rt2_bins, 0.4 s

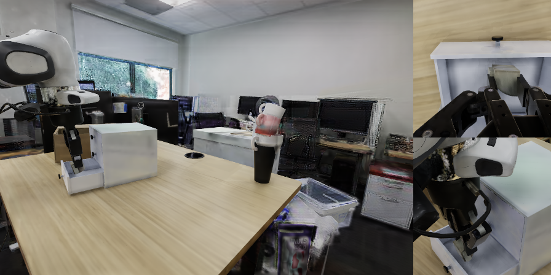R 382 42 66, 10 -1 -99, 26 97 2, 28. Camera 145 -593 277, 80 57 -21, 59 -81 5

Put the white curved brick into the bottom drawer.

0 130 127 119 128 128 128 254
